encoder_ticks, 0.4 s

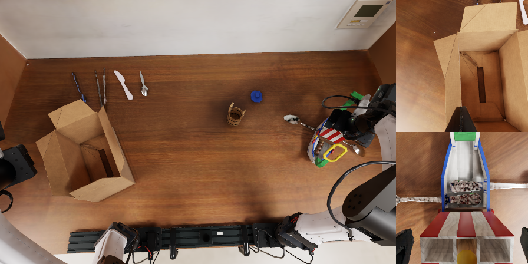R joints -34 99 76 -49 0 0, 321 -465 124, 25 -16 -96, -56 -83 0, 90. L joints 50 67 90 -79 16 23, 200 418 325, 53 22 -82, 39 -92 0, 0. Camera 67 31 793, 36 -2 -93, -3 -100 0
1661,3176,2909,1492,2045,2047,90,2620,2812,3067,1147,2234,2314,0

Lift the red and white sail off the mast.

1660,3176,2909,1492,2044,2047,80,2620,2812,3067,1147,2234,2314,0
